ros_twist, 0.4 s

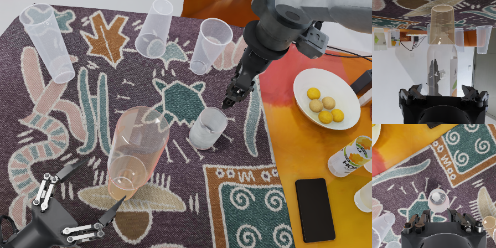R 567 -135 179, 0 0 -100, -86 51 0, 37. L 406 115 178, 63 -77 10, 77 63 0, 88. Camera 153 202 845, 45 -30 -84, -14 -95 27

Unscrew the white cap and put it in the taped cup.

finished: true
